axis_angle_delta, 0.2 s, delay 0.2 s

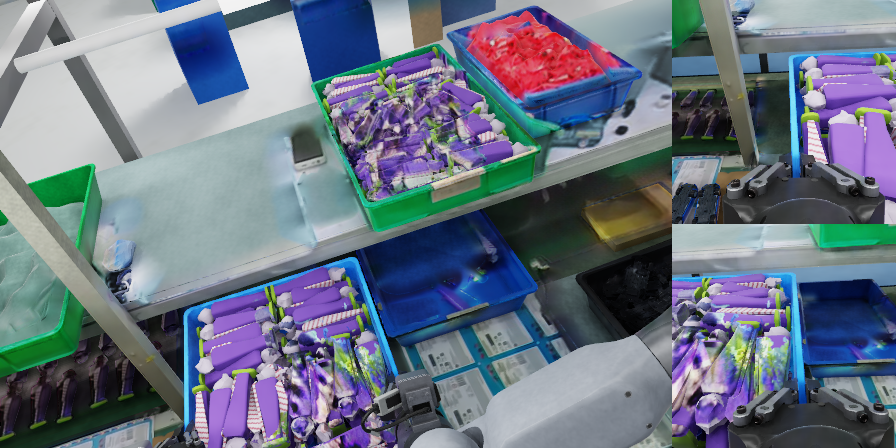R 483 21 315, 82 9 -56, 10 -99 -1, 8. L 476 374 317, 83 10 -55, 11 -99 -1, 9. Camera 1 7 1096, 75 6 -66, -12 -97 -22

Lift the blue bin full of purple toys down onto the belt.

right position: 5.2 2.9 -9.3; rotation: -0.74 0.65 0.18 1.1; gripper: 0.0
left position: 4.8 2.8 -9.5; rotation: -0.35 0.93 -0.06 1.5; gripper: 0.0
